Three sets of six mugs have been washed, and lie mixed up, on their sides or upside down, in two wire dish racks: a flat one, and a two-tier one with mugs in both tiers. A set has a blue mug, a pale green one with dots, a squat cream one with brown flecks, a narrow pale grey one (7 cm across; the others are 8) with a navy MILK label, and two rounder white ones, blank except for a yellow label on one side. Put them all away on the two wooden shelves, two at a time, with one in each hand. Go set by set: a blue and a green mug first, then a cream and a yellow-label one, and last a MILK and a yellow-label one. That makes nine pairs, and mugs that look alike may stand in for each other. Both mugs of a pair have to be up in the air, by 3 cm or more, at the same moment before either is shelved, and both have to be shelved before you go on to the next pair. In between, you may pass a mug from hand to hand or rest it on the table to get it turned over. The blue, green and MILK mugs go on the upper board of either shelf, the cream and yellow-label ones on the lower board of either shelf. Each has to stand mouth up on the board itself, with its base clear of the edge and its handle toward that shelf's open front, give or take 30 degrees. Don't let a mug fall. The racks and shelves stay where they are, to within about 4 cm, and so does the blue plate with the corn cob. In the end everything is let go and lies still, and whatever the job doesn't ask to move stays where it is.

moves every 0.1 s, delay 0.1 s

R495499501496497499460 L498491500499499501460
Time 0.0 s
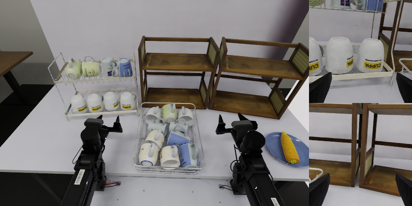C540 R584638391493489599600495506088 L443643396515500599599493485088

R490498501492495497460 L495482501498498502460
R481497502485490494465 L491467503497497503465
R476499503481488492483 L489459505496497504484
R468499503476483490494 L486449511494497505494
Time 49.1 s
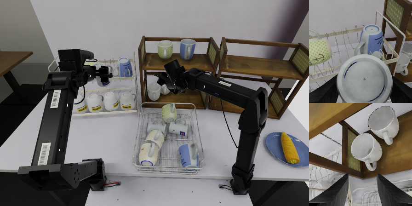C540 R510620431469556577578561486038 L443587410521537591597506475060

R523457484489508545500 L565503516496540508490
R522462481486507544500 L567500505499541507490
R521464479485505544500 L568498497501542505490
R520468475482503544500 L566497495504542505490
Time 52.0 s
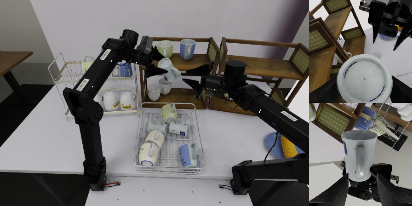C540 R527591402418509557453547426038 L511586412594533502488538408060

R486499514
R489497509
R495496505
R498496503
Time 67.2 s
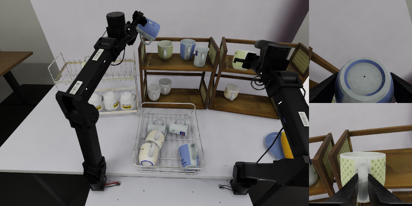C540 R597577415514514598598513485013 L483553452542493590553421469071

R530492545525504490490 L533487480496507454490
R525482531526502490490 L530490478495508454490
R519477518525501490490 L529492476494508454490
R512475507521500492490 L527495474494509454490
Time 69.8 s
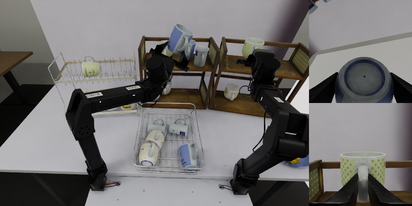C540 R615581439522473594598502478013 L519567424536464586411459520071

R505519529498499500490
R503511521
R502508515
R501508509
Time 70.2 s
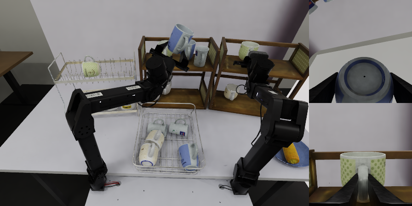C540 R617588449521475595598502478013 L519567424536464586411459520071

R500508506
R499508503
R499510502
R499510502
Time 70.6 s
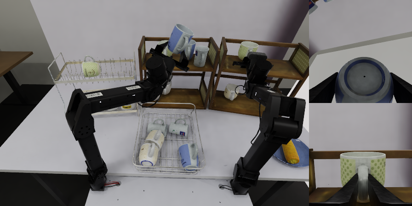C540 R618589451521474594598502478013 L519567424536464586411459520071

R499508502
R499507502498500500522
R499507502498500500522
R499508502498500501516
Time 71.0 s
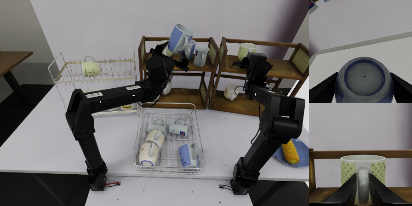C540 R617590451521472594598502479024 L519567424536464586411459520071

R500511502497500501500
R501510502497500501500
R501506502
R501503501
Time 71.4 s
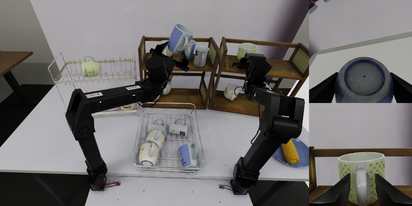C540 R617591451521473594598502479033 L519567424536464586411459520071

hold
hold
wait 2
R498503490
R496505480
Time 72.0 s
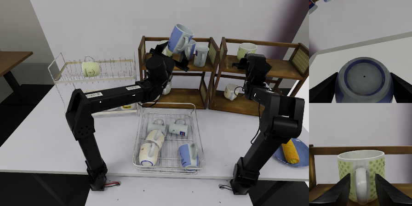C540 R617592451521475594598502479033 L519567424536464586411459520071

R496507471
R497509467
R488502471501499501505
R479491476502498502505
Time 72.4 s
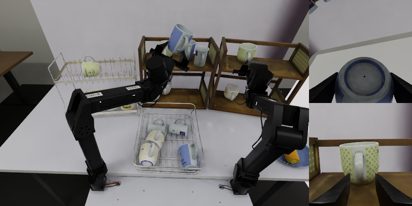C540 R615596440521475594598502478034 L519567424536464586411459520071

R465476483502496505500
R457469487502495507500
R448464489500493510500
R445463488499493511500
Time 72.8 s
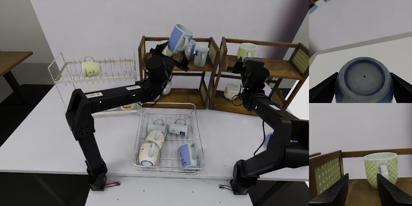C540 R600586434516473595599509486038 L519567424536464586411459520071

R441471487495492512500
R439478485492492511500
R438482480490491510500
R439484475489492509500
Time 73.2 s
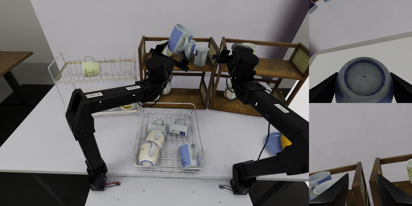C540 R578574429508478597598521497038 L519567424536464586411459520071

R444483467489492508500
R448482462489493508500
R459477454490494508500
R468473449491495508500
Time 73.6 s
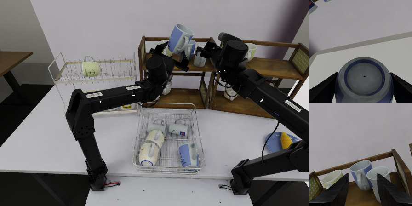C540 R551564415495492599594534508038 L519567424536464586411459520071

R474477451492495507500
R476485457492495505500
R471500468492496500500
R467509476493496497500
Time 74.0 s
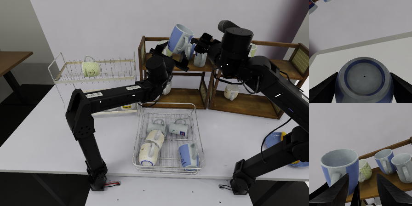C540 R539554397485500599589544513038 L519567424536464586411459520071

R472512483495497496500
R479509486497497496500
R493502492
R500499497
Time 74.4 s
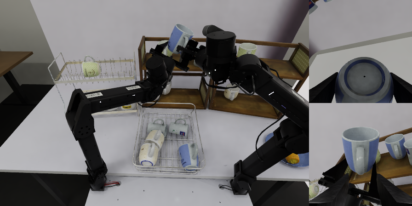C540 R528558391480507598590540515038 L519567424536464586411459520071

R503498499
R502499499
R502500499
R502499499
R497501512500501499500
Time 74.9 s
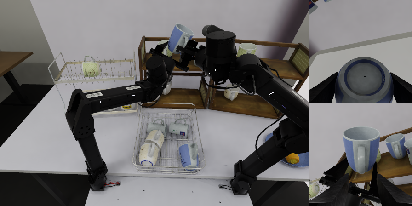C540 R528557391480507598590540515038 L519567424536464586411459520071

R492502525
R489502530
R490501528
R494498520
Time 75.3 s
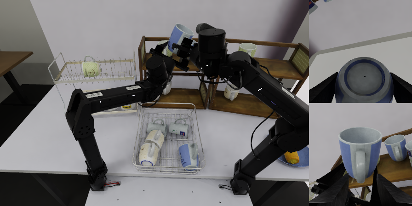C540 R526559400483508598591539513038 L519567424536464586411459520071

R496498514
R497498507
R498498503
R499498500501499500462
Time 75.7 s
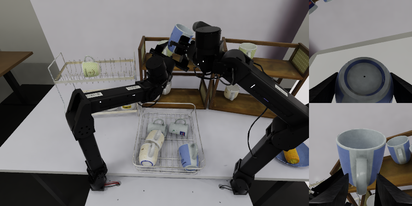C540 R525559405482508598591539514038 L519567424536464586411459520071

R499498500501499500462
R499499501501499499478
R499499501500500499488
R499499500500500499488
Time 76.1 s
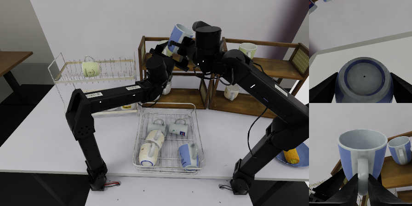C540 R524559405481507598591539514013 L519567424536464586411459519071

R500499500500500500488
hold
hold
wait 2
L500500500500501500517
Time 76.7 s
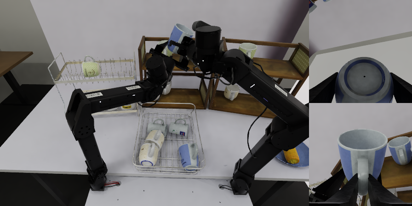C540 R524559405481508598591539514013 L519567424535464586411459519071

L500500500500501500517
L501501500500501500514
R502495499 L501507503
R503494499502501503490 L501508504498499502500
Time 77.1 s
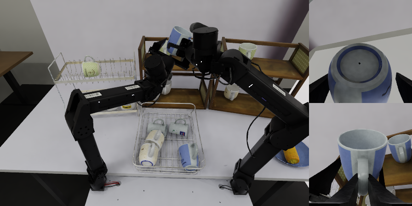C540 R523560405481510598592537514013 L518564423536461585410460520087

R502495499502501503490 L502508503498499502500
R501497500 L501507502
L500505502
L500502501
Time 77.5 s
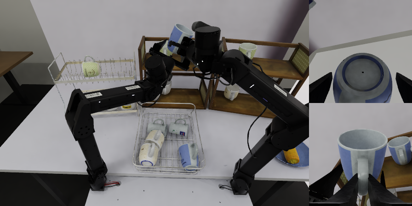C540 R524559405482507598591539514013 L519566423536463585411459520087

L497505492
L493508483
L489508471
L487506464
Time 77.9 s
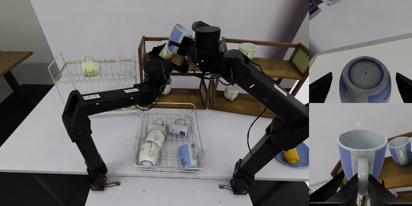C540 R524559405482507598591539514013 L517570420536465586411459520087

L481512475503497507500
L476517489504494516500
R499512515498503492490 L471524505506490528500
R497524529497507485490 L471528512508489537500
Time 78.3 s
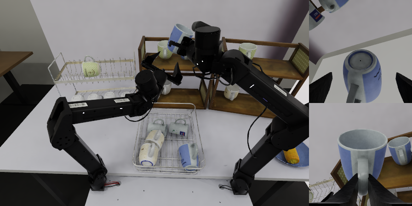C540 R524559405482507598591538514013 L509576412536467587416447515087

R498537542495511478490 L472531515508489542500
R498544547493512475490 L473532514508491544500
R503536540494510478490 L471533513507492544500
R508529532495509482490 L470535512506493545500
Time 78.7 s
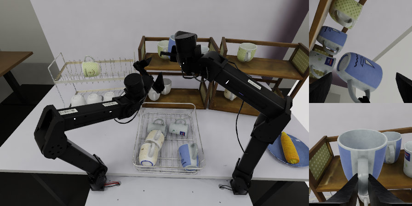C540 R522574422498518598599512500013 L497588419538478590452412498087

R507512516498505491490 L468537510505494545500
R505501505500503497490 L466539508505495545500
R503496500 L464539506504497545500
R503496500 L463539504504498546500
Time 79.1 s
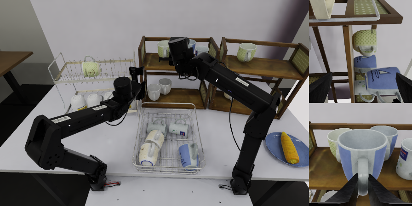C540 R523580428505521598600500495013 L483603423537495593507401492087

R503497500 L460538502503499546500
R503497500 L457538501503499546500
R502498500 L452536499502499546500
L449535499502500546500
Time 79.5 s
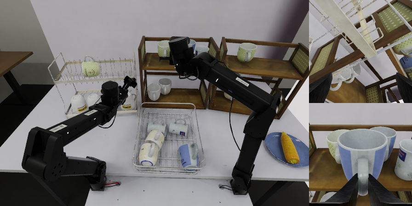C540 R524580428506521598600500494013 L468616425532510594554416491087

L441526500501498544500
L436518501501496543500
L433510500500494539500
L432507500498493536500
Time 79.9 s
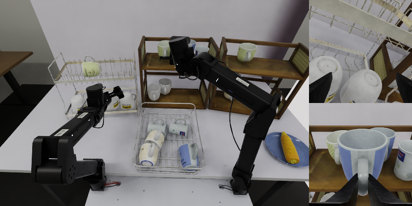C540 R524579428506520598600501494013 L441629426514526596592462497087

L438511498495494528500
L446516497493495522500
L461523495492497515500
L472526494491498510500
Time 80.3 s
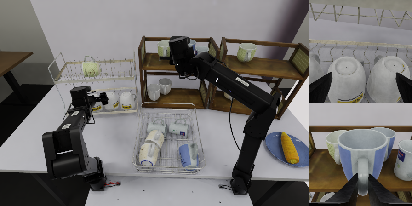C540 R524579428506520598600500494013 L417637425494536593599494509087

L488516496495500505500
L497504498
L501496501
L501496501
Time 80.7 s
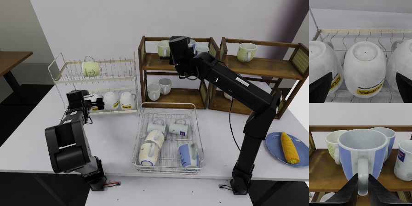C540 R524579428506520598600500494013 L412643424490543590599501510087

L501496501
L501496501
L501496501
L500497501
hold
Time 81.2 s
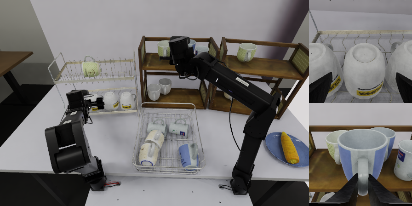C540 R524579428506520598600500494013 L412642424491542590600501510087

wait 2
R501506512
R502513524
R502517531
R499517530
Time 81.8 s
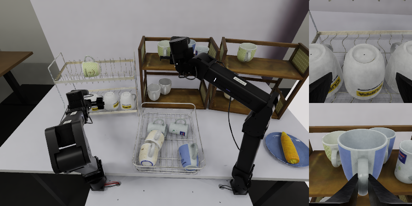C540 R525582433508520598600501492013 L412642424491541591600501510087

R497513523
R497511518
R497510512
R497510508
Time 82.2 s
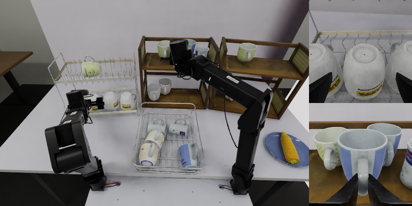C540 R526587441508521598600500492013 L412642424491541591600501510087

R497509504
R497508502
R498504501
R499502500
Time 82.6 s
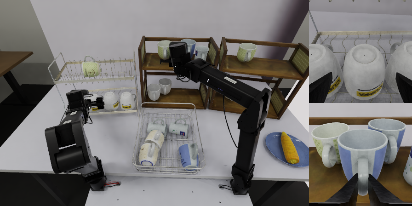C540 R526590443508520598600501492013 L412642424491541591600501510087

R499502500500498500522
R499502501500498500522
R498503501499498500516
R497511501497498497500
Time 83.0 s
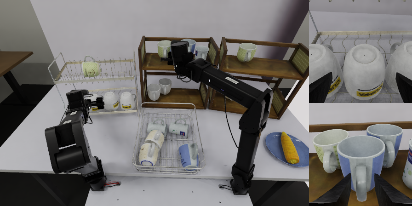C540 R526587443507517598600504492033 L412642424491541591600501510087

R496511501497498497500
R498507500
R499504500
hold
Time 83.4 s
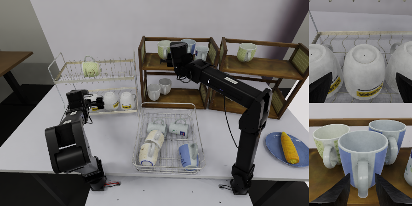C540 R526590443506520598600501493034 L412642424491541591600501510087

hold
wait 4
R499497488
R499494475
R498490462500500501505
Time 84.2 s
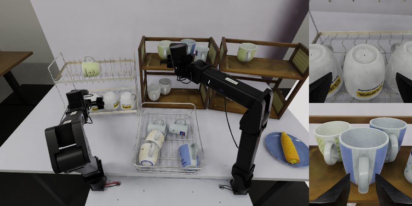C540 R525590440506520598600500494034 L412642424491541591600501510087

R500489458499500502505
R490501459494493504500
R480514461489487505500
R467532461481480507500
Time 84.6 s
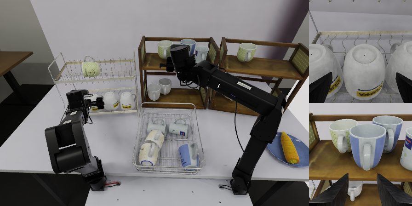C540 R522588425498524597600503501038 L412642424491541591600501510087

R460543460474476509500
R462550457468478510500
R467551453465480509500
R473550449463484507500
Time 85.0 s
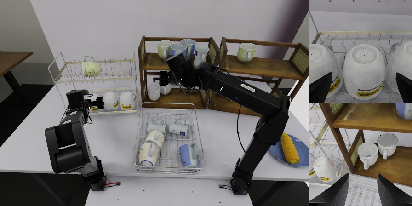C540 R508603409468553579595519526038 L412642424491541591600501510087

R477548446461487505500
R483545443459491503500
R489542441458494501500
R494537441458497498500
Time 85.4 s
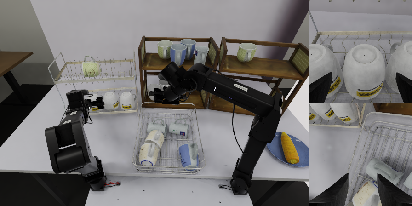C540 R500622390454581537589538526038 L412642424491541591600501510087

R496533442457500496500
R499528446458503493500
R501523449459505491500
R503518460466506491500
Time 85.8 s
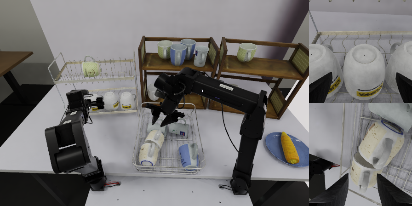C540 R499635370459591488591541503038 L412642424491541591600501510087

R503514470472506491500
R502507484484504494500
R502503493494502497500
R501499498
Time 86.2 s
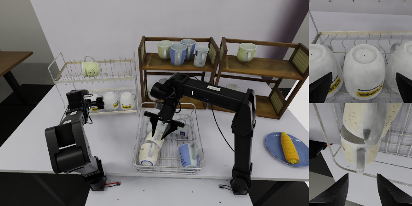C540 R499640360466587463594532487038 L412642424491541591600501510087

hold
hold
hold
R495508495499501499500 L500503509
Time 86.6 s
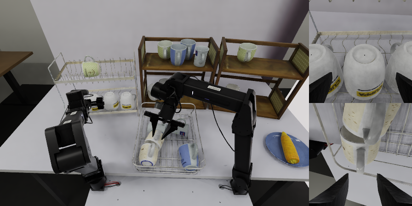C540 R499639360465586463594532487038 L412642424491541591600501510087

R490516490 L499506518500501500500
R489520489 L498507520
R490519492 L497505519
R493514496 L497505518
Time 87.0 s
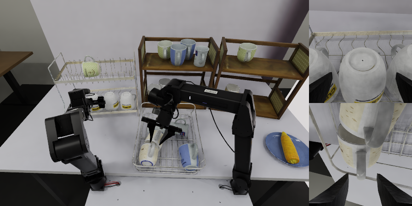C540 R496645357466586462594530486038 L412645430493542590600501507087

R495510497 L496505517
R497506499 L497505515
R499502500 L497504513
R500501501500501500462 L498502507
